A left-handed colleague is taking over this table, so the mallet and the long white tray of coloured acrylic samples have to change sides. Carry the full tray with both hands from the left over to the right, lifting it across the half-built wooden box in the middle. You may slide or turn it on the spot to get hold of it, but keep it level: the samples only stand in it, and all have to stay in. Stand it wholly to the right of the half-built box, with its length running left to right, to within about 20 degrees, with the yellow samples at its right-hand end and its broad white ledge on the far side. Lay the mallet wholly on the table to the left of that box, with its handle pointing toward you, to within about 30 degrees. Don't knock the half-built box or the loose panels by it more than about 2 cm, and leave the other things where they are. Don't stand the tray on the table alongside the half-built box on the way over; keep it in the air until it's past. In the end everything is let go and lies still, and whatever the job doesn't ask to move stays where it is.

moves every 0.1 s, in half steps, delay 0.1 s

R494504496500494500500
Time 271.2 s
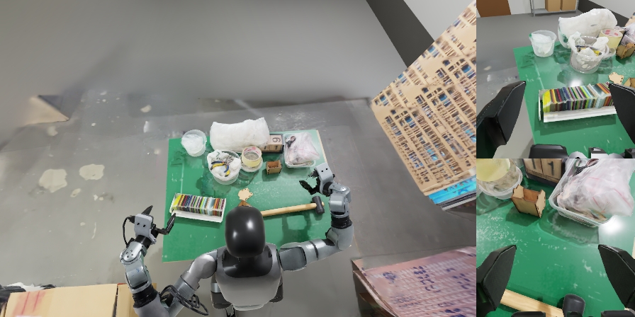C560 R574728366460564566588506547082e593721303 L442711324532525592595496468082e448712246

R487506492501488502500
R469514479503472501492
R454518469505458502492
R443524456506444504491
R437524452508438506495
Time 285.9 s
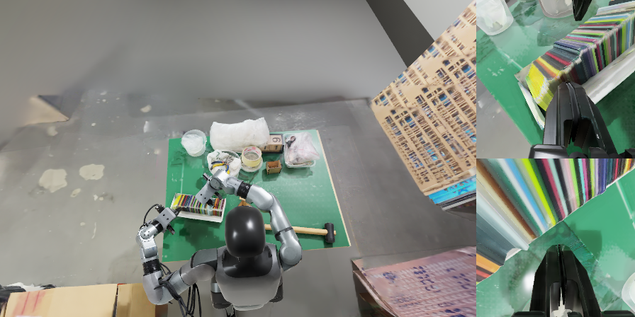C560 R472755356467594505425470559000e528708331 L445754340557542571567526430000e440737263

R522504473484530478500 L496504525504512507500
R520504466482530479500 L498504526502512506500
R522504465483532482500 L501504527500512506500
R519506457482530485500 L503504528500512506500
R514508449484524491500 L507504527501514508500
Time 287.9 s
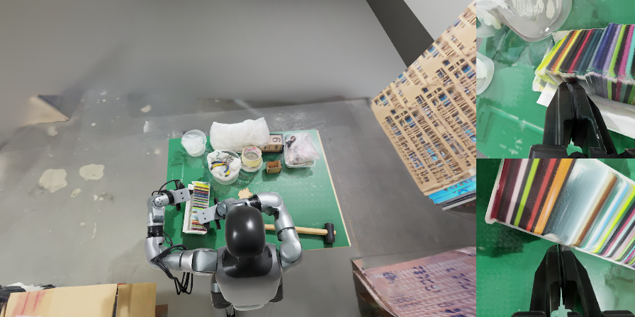C560 R474756329450587500465480592000e536719334 L456755361568557547522545413000e435734290

R458484464498494543500 L540500495509526514500
R455482469499494545500 L542500494509528514500
R454480476500494542500 L539498491511526513500e499490509
R459482480500496536500e513526494 L534498488508524512500e498488505
R465482485500496530500 L530498488508522510500
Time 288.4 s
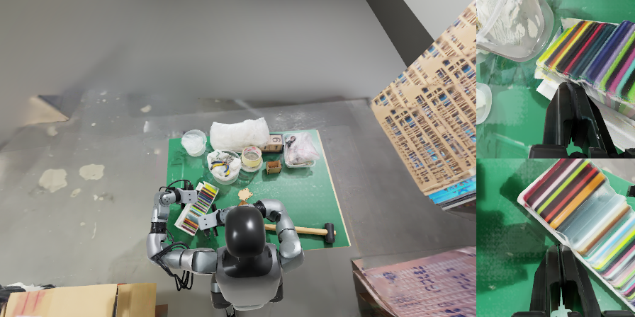C560 R467756323430571497469474592000e539730332 L463756360568563539502551414000e435734293

R476484487499498522500 L525496492505516502500
R481488488498498518500 L517496494506514504500
R482488491498498518500 L516496497508514506500
R479488488497498522500 L518496496508516506500
R485488493498500518500 L516496497506512504500
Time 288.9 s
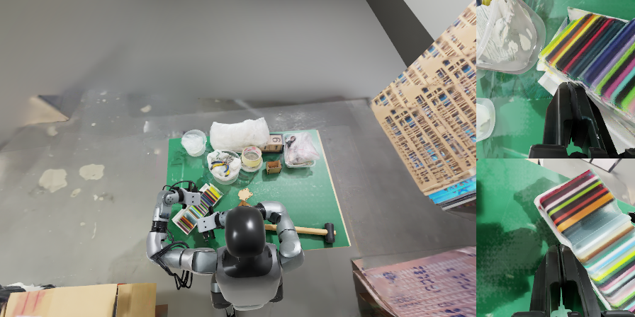C560 R462755320421561494471471591000e541733331 L466755359568565535491555417000e435733294

R495488491499500511500 L509496501503508501500
R503486490500500506500 L502494506
R503486490500500506500 L500494506
R501490491 L499496504e499490504
R499492492 L503496501e498490501
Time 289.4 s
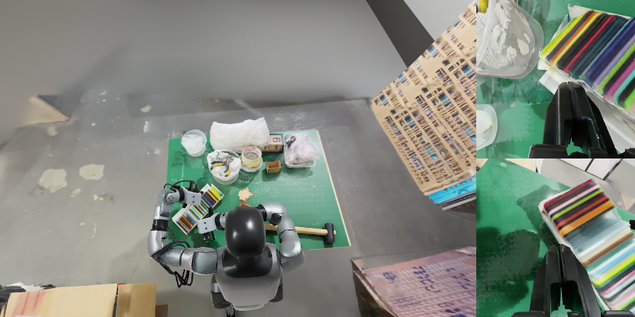C560 R462755319419558495472469591000e541734331 L467756360568566533487554417000e435733295

R500492494 L504492501
R499492492495500504500 L507488502
R499492492495500504500 L505490502
R501494496 L505490502
R499496496 L503494501
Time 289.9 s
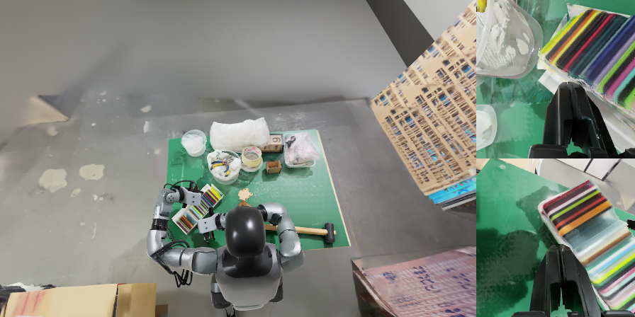C560 R462754319418557495473470591000e542735331 L467755360568565532487555417000e435732295

R499498496
hold
hold
L497492503501498497500
R498500501 L495484504
R493500504 L491472505502494493500
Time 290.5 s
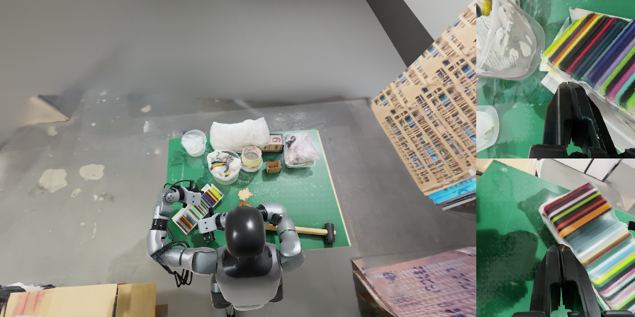C560 R462754319418557495473470592000e541735331 L467755360569564533488555418000e435732295

R488500508 L486462503501492491500
R482500510 L485460501501490489500
R479498513 L489464498501492489500
R482500515 L490474497501494491500
R482500517504500499500 L494480496502496493500
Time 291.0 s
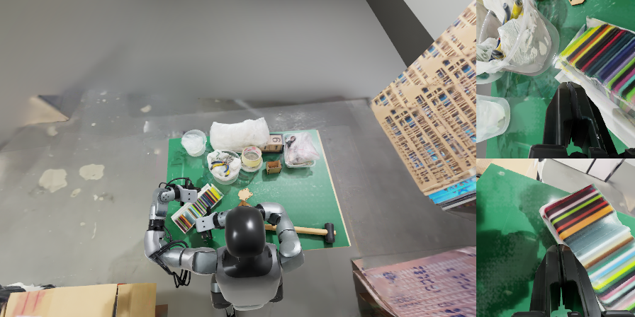C560 R459754320418557493473472592000e540734331 L465747360572559538496557418000e434729294

R484500516 L494484496501496496500e494482489
R483498519 L495486498501496496500e494482489
R487500517 L499490498
R487500517506502498500
R486500515506502498500
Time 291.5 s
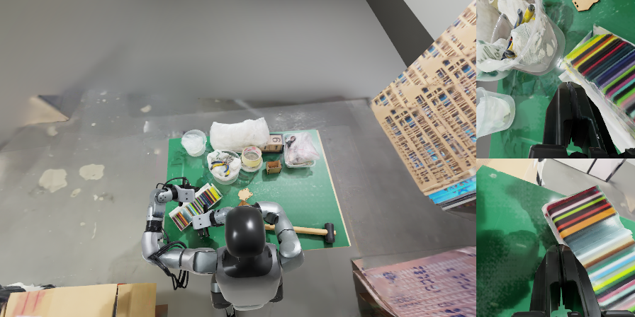C560 R457754322418557492472473592000e537732331 L464744360572557540500558418000e433727292

R490498514
R493498511
R496498508
R497498510
R499498509
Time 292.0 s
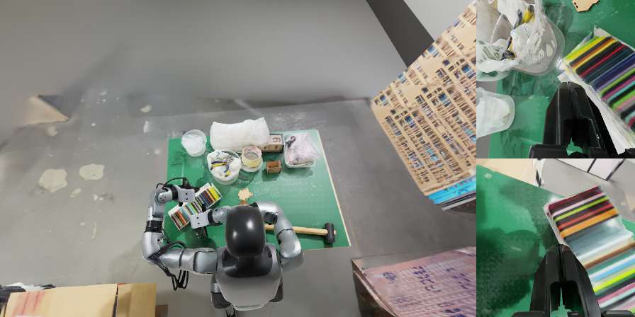C560 R455754322419558492472473592000e536732331 L464744359572557539500557418000e433727292

R499498509
R498498507
R499498504
hold
hold
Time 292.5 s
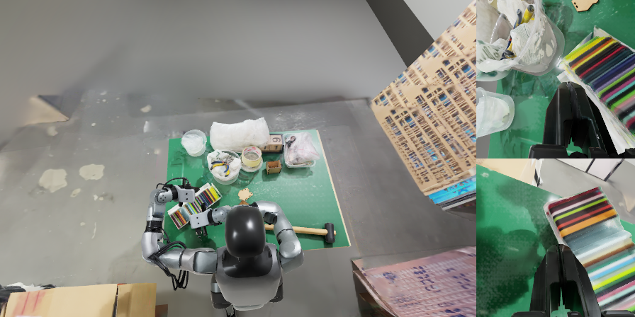C560 R455754323419558493472471592000e536731331 L464744359572557539500557418000e433727292

hold
R503498497 L494494500503498497514
R506496494 L489490499506496494509
R511482488 L484480501511492488520
R513472483 L480472503512488485515
R515458482497496497500 L480470503511484482527
R516452486497494497500 L480470505509482482520
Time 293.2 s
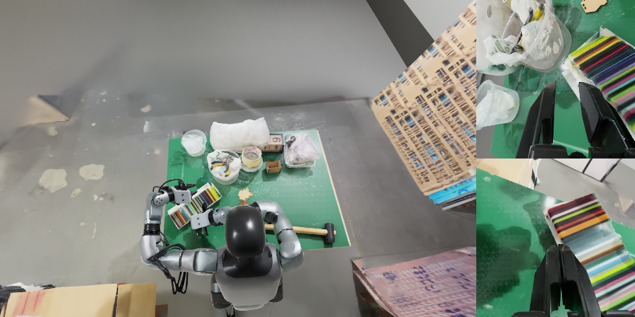C560 R456749322418558496473468591000e537729332 L460742359574549547511560421031e433727288

R525444492497488497524 L485472501504480480535
R532442495499484496524 L486476496499476479526
R541448503500478494540 L490486489493474481529
R546458505500472494529 L492488484490472482518
R544476519500472494538 L497492473485472488509
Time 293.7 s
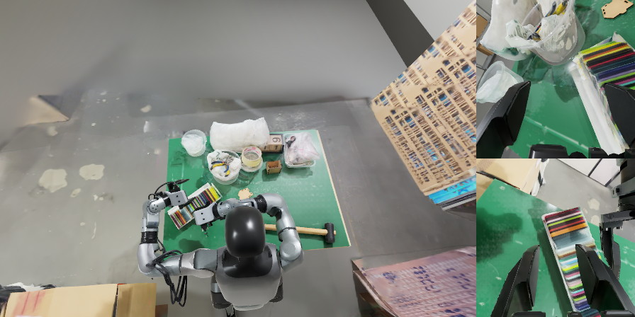C560 R464737324422561488461467586047e540720335 L457741357569541559534553422079e433727280

R537490527502472493526 L496498465482472491500
R527508541504476492521 L496502457480474498500
R520516552504480492510 L494504451480474503500
R516522552504484492505 L495508449479476507500
R513522549502486493500 L496510451481480507500
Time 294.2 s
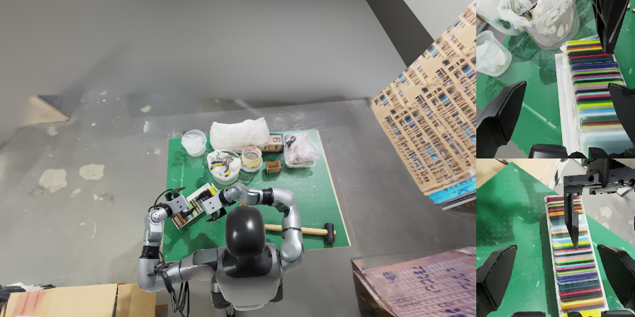C560 R470738333427565477446467577081e547716336 L456743346558551564551539423081e434727270

R511520538502490495500 L495508460486484507500
R507516527501492497500 L495508466487488506500
R506514517501494497500 L494510470489490506500
R506512513499494496500 L493512475489492504500
R506510511497496497500 L495510479491492503500
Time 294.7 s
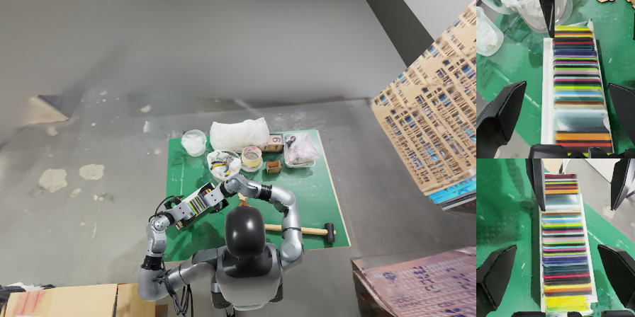C560 R471741339430567476441465573081e547717336 L456744339551558564555535424081e436727265

R505508509497496497500 L495510480492494503500
R504506505 L495508485494494502500
R503508503 L493508486494494502500
R503506503499496498500 L494510483492494503500
R503506503 L494510483492494501500
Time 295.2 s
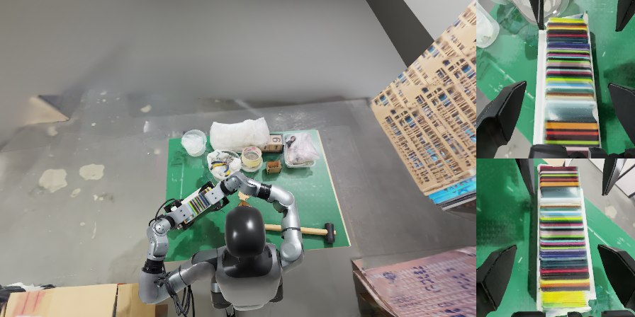C560 R472742341431568475440466572081e546717336 L456744336547562563557534425081e436726263

R503504501 L494508489494496500500e504490488
L494506494e503490490
R503502497 L495502498
R503502497 L496500499
R503502497 L496504499
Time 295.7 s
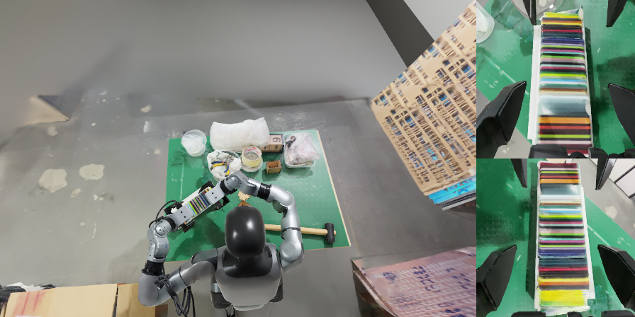C560 R472742342432569474439465571081e546717336 L456745334546564562557532424081e437725261

L494504500
L496504499
L497504499
L499504498
hold
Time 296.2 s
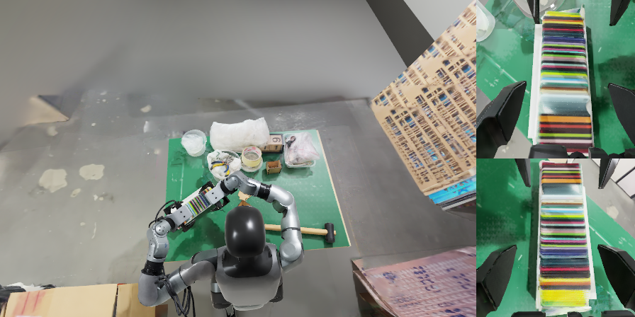C560 R472743342432569474438466571081e546717336 L455745334546564562558532425081e437725261

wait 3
R496504501 L498506501502500499500
R493508504499498498500 L496512501
R493508504 L496510501503498501500
R493510504 L495510504
R493510504501498497500 L495512504
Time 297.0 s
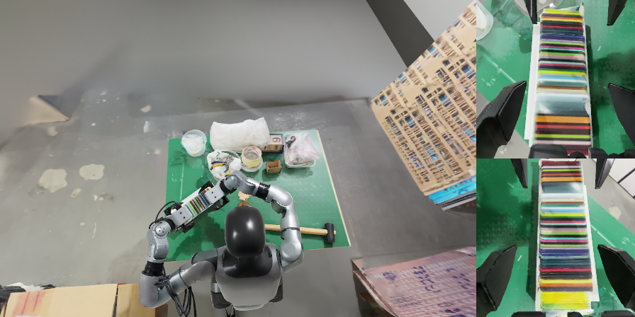C560 R471744342433568472438468572081e544718336 L455747334546563563559531426081e438726260

R492512503 L495514504503498501500
R493514504 L495514504
R493514504 L495516504
R495518504 L496516506
R496518506 L494516506
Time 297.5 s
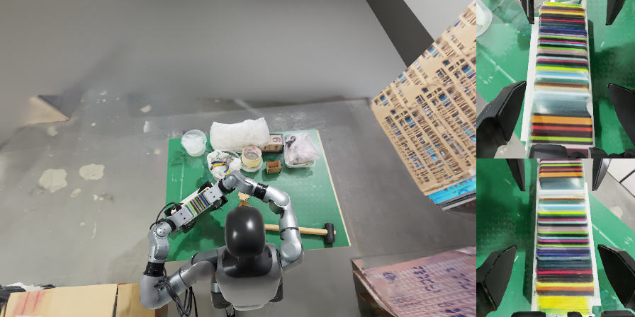C560 R470746343433569471437469571081e543719336 L455750334546562563559532426081e438727259

R495516504 L494514506e498492501
R495516504 L494514506e498490501
R495518504 L496514506
R495518504 L498512507
R495518504 L496514508
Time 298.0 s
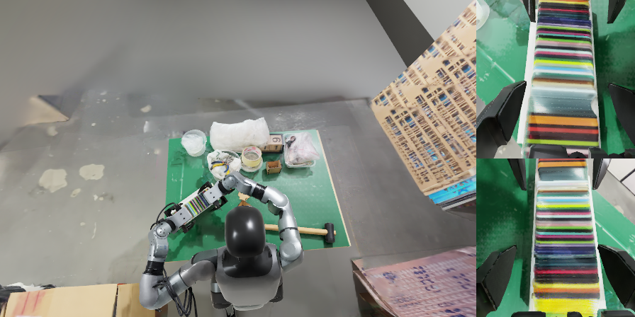C560 R469750344433569471437469571081e541721335 L454754335546562564560532426081e438727259

R495518504 L496514508
R495518504 L496514508
R495518504 L496514506
R495518504 L496514506
R495516504 L496514508
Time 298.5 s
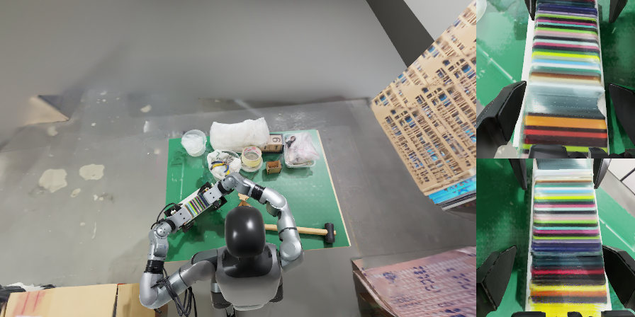C560 R469753345433569471437469571081e540722335 L453757336545562564560532427081e438727260

R496512501504498499460 L498508505501502502460
R497506499504498499460 L499502503501502502460
R501506496501498496460 L502502499498500501460
R501508496501498496460 L502502499498500501460
R501508496501498496460 L502502499498500501460
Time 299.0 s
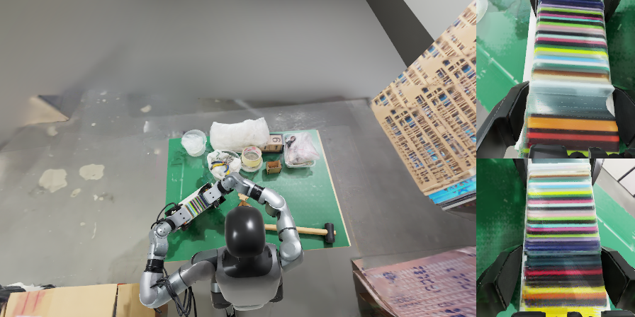C560 R468754346432568473438467571068e539723334 L452758338545562565560533427069e438727260

R501508496
R501508496
R501506496
R501506497
R501506496
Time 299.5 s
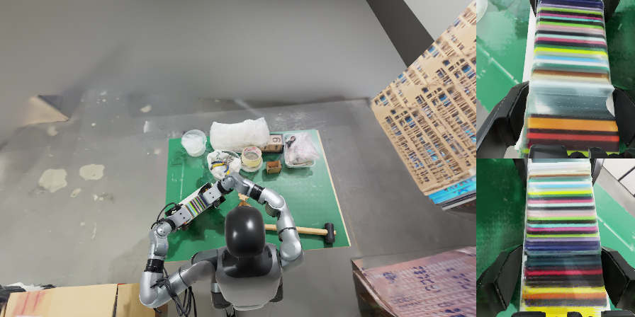C560 R468754346433569473438467571068e539722334 L452758338545562565560533427069e437727261

R501506496
R501506496
R501504497
R501498497 L497496499
R499494496499502498490 L496490499498502501490
R490488495499508498490 L486484503500510500490
R483482493500514500490 L477478506502516499490
R479482495499522503490 L472478512504522499490
R478484497501526504490 L469482515506526500490
R482486498503528503490 L474484517507530502490
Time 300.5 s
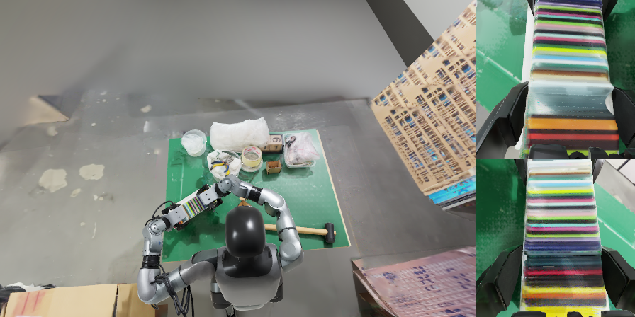C560 R465754344432571480446470579068e539722335 L448758337553565555550529418068e436726265

R487486498503528503490 L479486518509530501490
R495486498501528504490 L488488519509530501490
R501486497501530504490 L496488518508530499490
R508484497499528504490 L504488518506530498490
R512482498499528504490 L510486518506528498490
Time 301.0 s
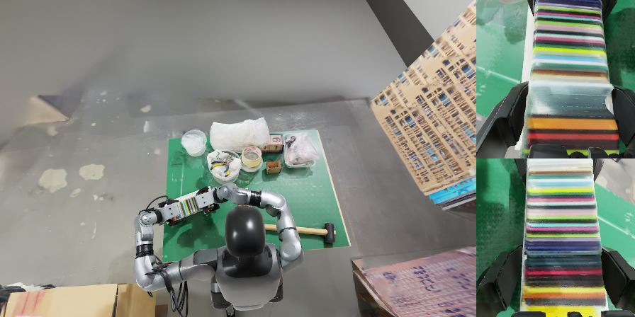C560 R464753344430571497465469588068e540722335 L446757340564565542530529409068e433725274

R515480499502526506490 L513482519506526498490
R515478499502524506490 L515482518506526498490
R516474503502522506490 L517478519508524497490e497472539
R516474503501520504490 L519478517506522498490e500472536
R516470503501518504490 L519472517506518498490
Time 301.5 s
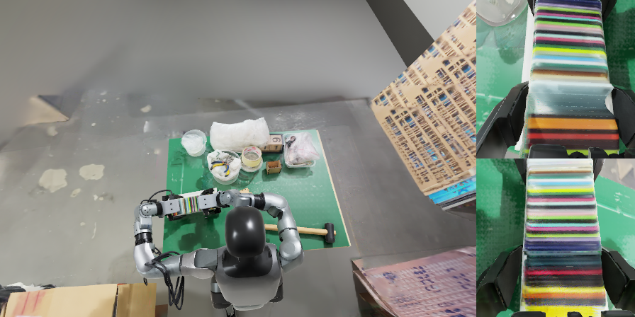C560 R467752344431571509480469593068e541724335 L449756343570564531514529405068e432723282

R516466505499518504490 L521470518506518498490
R517460507500516506490 L521462518506516498490
R518456509500514506490 L522458520506516498490
R520450510500512506490 L522452522506512500490
R524444513502510506490 L525446523506510500490e503480527
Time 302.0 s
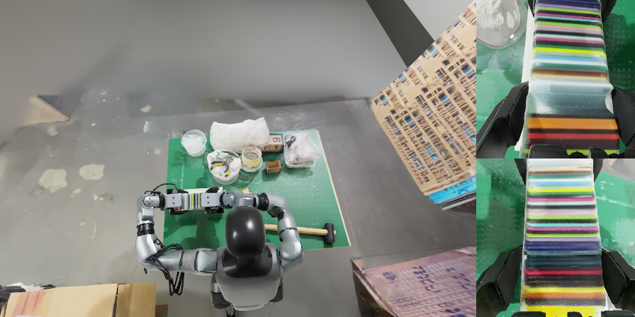C560 R472746345433572518493469595068e542723335 L454749347575563520502529404068e433721290

R530440513502508506490 L532442521506506500490e503474520
R537438510502506506490 L540440518506506498490
R551442508501506504490 L554444515506506498490
R559444505502506506490e551464506 L563444512506506500490
R568458500501506504490e562474502 L570458508506504500490
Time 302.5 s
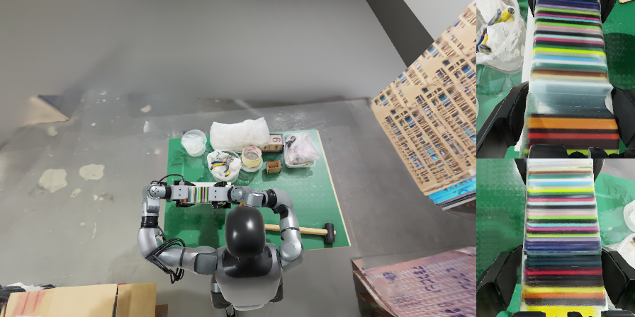C560 R480736347434572522498469595068e546719336 L462740350576563516497529404068e433718294

R572468494501504504490 L575468504506504500490
R573478490502504506490 L578476499506506500490
R574482487502504506490 L579480496506506500490
R569486487502504506490 L576484495506506500490
R568490487501504504490 L575488495506504500490
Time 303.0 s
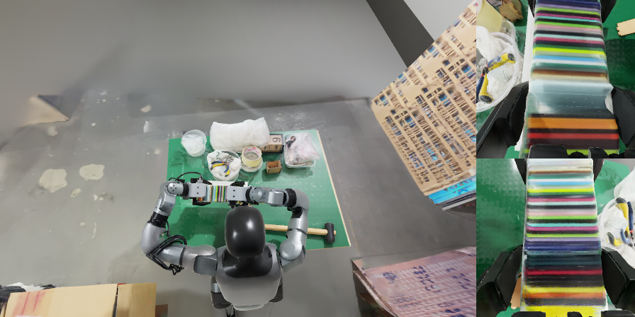C560 R499733345435571525502469595068e563715333 L481737349576564513492529405068e434718298

R564492489501504504490e580488462 L568490496506504500490
R560492490504504505490e583482452 L564492497508504499490
R554494490 L561492498506504498490
R550498491 L557494499506502500490
R547494494503500503490 L554490503506502500490
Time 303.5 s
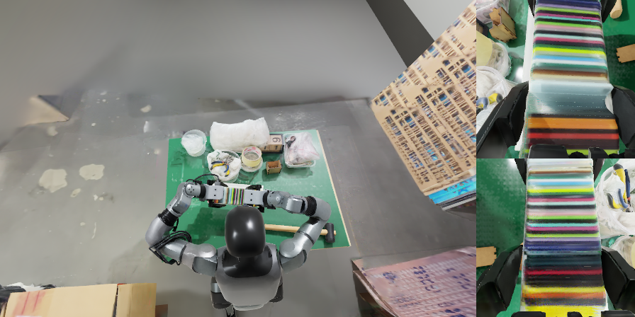C560 R512734343435571527506469595068e578714325 L495738348576564510489528405068e437720305

R546492497e554486437 L550488504508500499490
R542490500e549484434 L548488505508500499490
R539490502504498505490 L545488508508498499490
R536488507506496504490 L544484510508498497490
R536484513508494504490 L543482515509496497490
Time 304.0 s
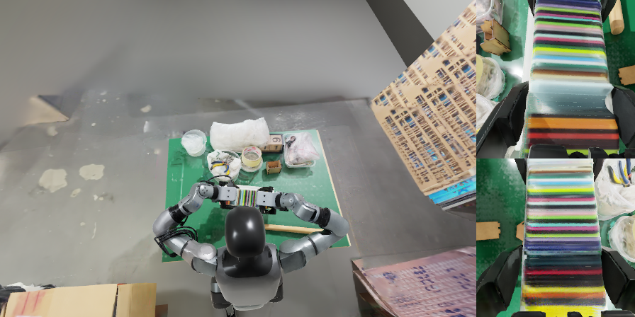C560 R524736342435572526507471596068e590713311 L506739347576565508488526404068e442721313

R535480522508492504490 L541476522511494496490
R534478526508490504490 L541474526512492498490
R540478531508490504490 L546476531512490498490
R545480533510490503490 L551478531511490496490
R551484531509490501490 L557480529511492496490
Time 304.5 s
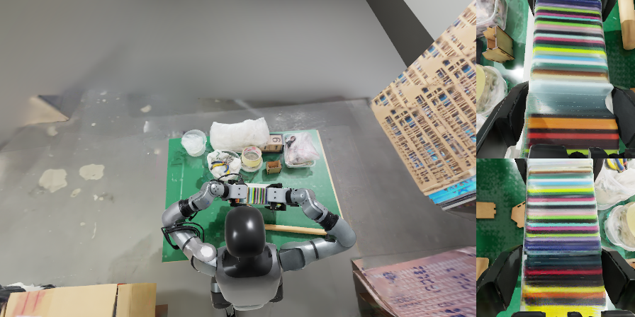C560 R532735345434571522502472596068e593713304 L514739349575566512492526404068e448720320

R555484530511492501490 L560482528511494496490
R560490522511496502490 L565486522511496496490
R563494516511498502490 L568490519511498496490
R568496513511500502490 L572492518513500495490
R570498512513500500490 L576492518513500495490
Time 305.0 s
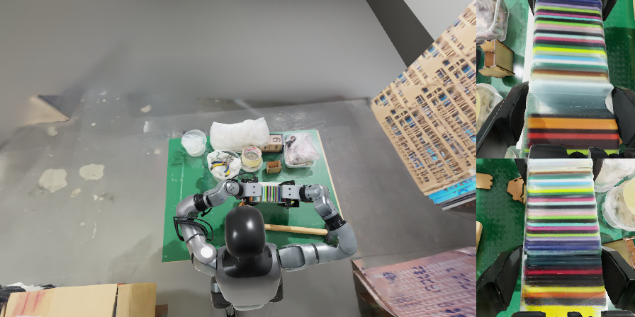C560 R546738349432571519500473596068e594717298 L527742352574566513495526403068e459722328

R573506509513502500490 L577500516513502495490
R575512508512502498490 L577506516513502495490
R552504510512502498490e504490482 L554498515513502495490
R547512507512500498490e503486484 L549504515513500495490
R544520506510502499490 L549512513511502496490
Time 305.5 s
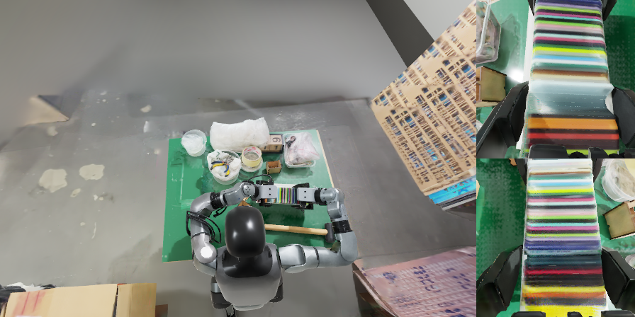C560 R561743349433571522502472596068e595722293 L543747353575565513493528404068e472725331

R543528502508500499490 L548520511509502497490
R527510505508500499490 L532502512511500496490
R517510507508500499490 L521502512509500497490
R513512506508500499490e501486497 L517504511509500497490
R512516504508500499490e502484499 L517508511509500497490
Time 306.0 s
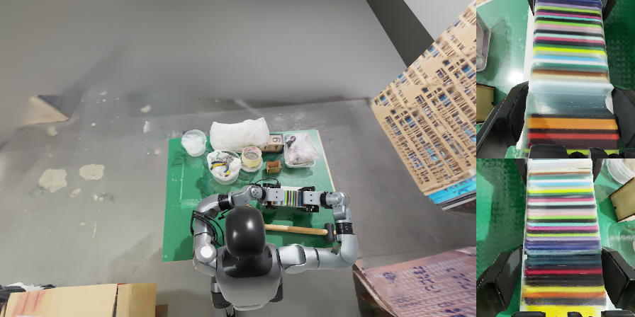C560 R567751348433570523503472596068e595723292 L549755353575566512491527404068e476728331

R511510507508500499490 L515502512511500496490
R506506506508498499490 L511498513509500497490
R506504506506500500490 L510496511509500497490
R508508504 L511498509508500497490
R508510504e501490502 L511500507508500497490
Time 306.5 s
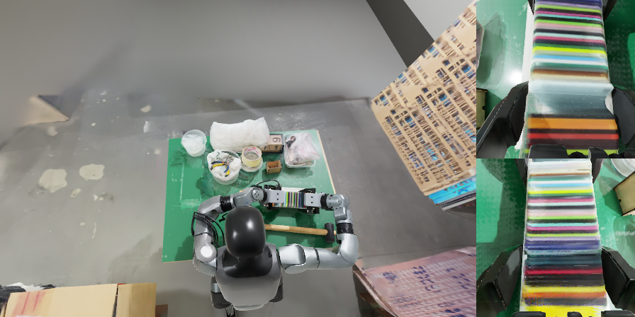C560 R568754349432569525503470595068e595722292 L550758353575565513491529405068e477730331

R509514501e501488502 L513502506506500498490
R508512497 L510500503
R505510496 L507500502
R504510494 L506500500
R504510494 L506500500
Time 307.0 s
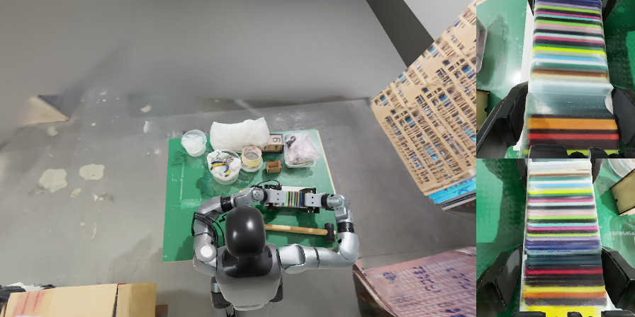C560 R569754350432569526503466594068e595722293 L551758354576564514492531405068e477731330

R504508494 L506498500
R504508494 L506498500
R504510494 L506500500
R504510494 L506500500
R501506497497500499514 L503500501502500499514
R500500500500500500506 L500500500500500500506
R500498500500500500511 L500500500500500500512
R501492504503500501506 L504486501503502497506
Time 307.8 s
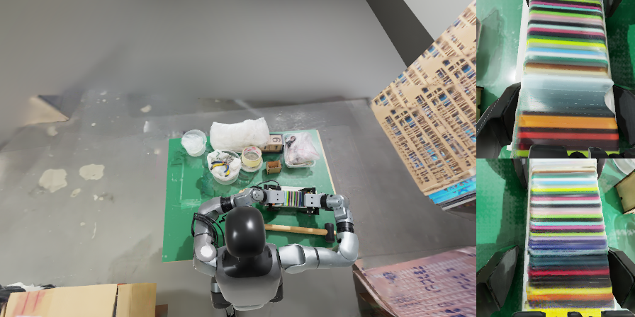C560 R569755349432569525503468595077e595722293 L550761354575565514493529405076e477732330

R501492504 L507484502
R503492503 L507482502505502496500
R503492503 L509482501505502496500
R501492504 L509482501505502496500
R501486504 L508476499506502498500
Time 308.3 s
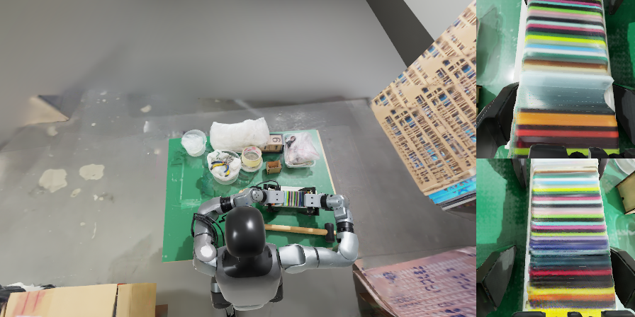C560 R569755349432569524502469595081e595722293 L550761354575565514493529404081e477732330

R502484499 L508476497
R500472494 L501470491
R499460490503498503500 L499462485
R495444485504498505500 L501444478
R494432483503496509500e500452483 L498434475
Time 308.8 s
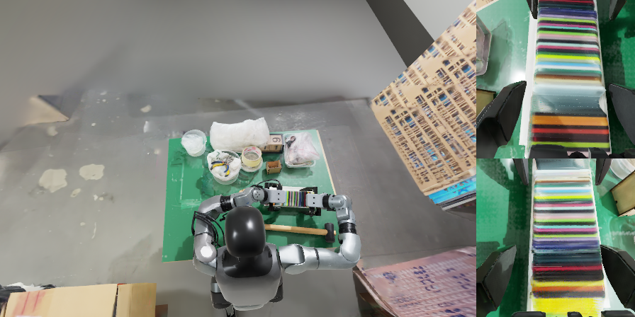C560 R569750347431568525504468595081e596718290 L550753353575564515492532405081e478728331

R502422489505500513500e500456483 L503432461497502497500
R509416497508506518500 L508436444496506493500
R529430511511518519500 L516466431490510489487
R542446524512526517500 L521492419487514486487
R539468522508524512500 L522518416478512486478
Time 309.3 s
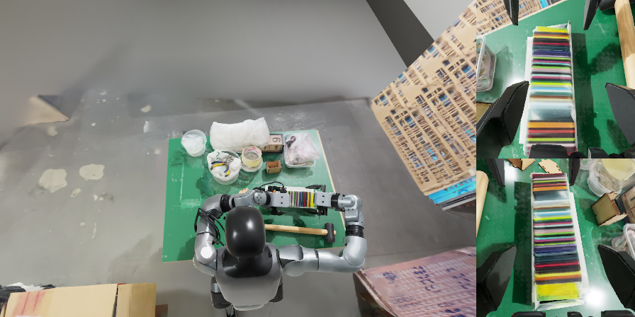C560 R573736346427560533514466593081e596712287 L554743340580560507488527404069e482727331

R531482515505518509500 L522526416475510488484
R515490507501510504500 L518530428473508490492
R508494504501506502500e498484501 L513532439476506491500e504542482
R503496501e498482501 L507526458482502496500e495522491
R501494504 L508518461487506498500
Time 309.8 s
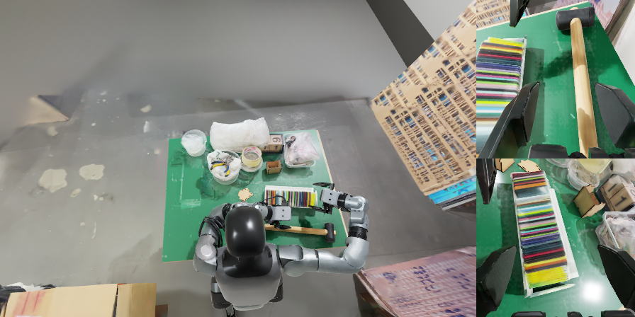C560 R577735348428558539522466591081e596712287 L558748326585553494486512402054e486738327

R499492504 L505512477492504501500
R501496504 L502510487
L501506491
L501504491
L500504494
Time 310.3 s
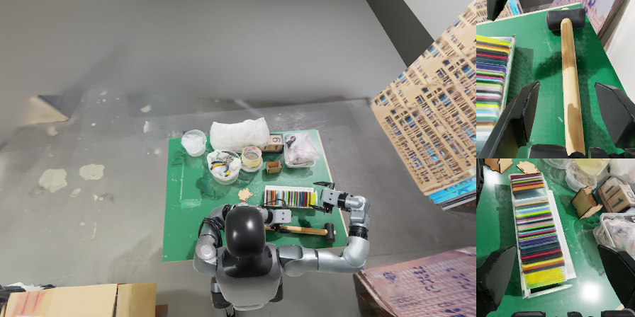C560 R577733349428556540523465591081e596711287 L558750323585552491485508401054e486739327

L500504494
L499506496
L499504498
hold
hold
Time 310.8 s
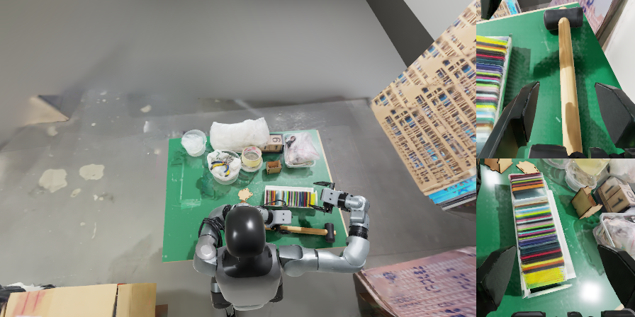C560 R577734349428557540523465591081e596711287 L559750322585552490484507401054e486739326

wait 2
L508510497499498503500
L518520496496496506500
L521528495496496506500
L521532499496494506500
L518532502498494505500
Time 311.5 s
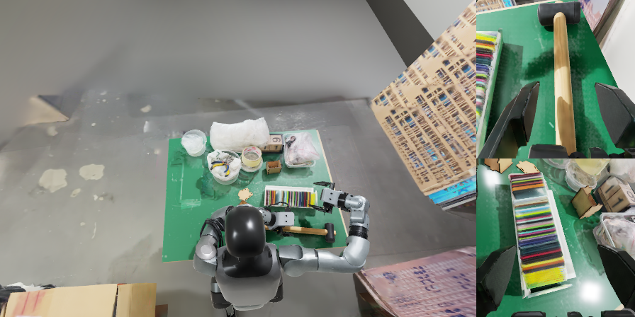C560 R577734349428557540523465591081e596711287 L561754320583555489485503401054e488740326

L515526501498494505500e503498501
L511522502e499496503
L508512497
L505510496
L504512499
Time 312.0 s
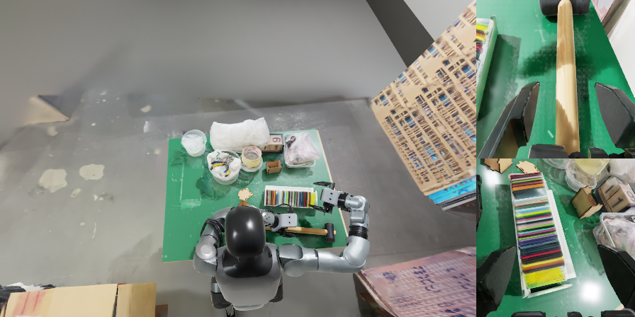C560 R577734349428557540523465591081e596711287 L563759320582557491488501401054e489741325

L504516501
L505516502
L503514503500498500500
L503506503500498500460
L501502504502498499460
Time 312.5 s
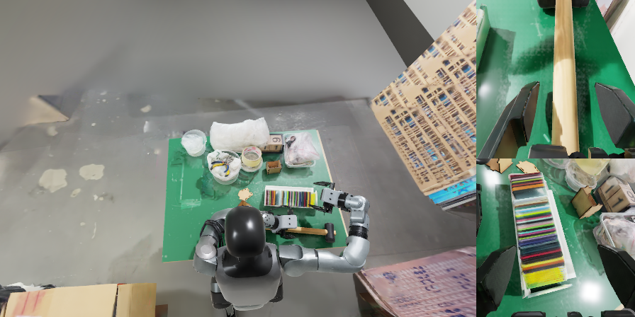C560 R577734349428557540523465591081e596711287 L564762320581557490488500401047e488742325

L503498501502500499460
L502498499502500499478
L502498499502500499478
L502498499502500499478
hold
hold
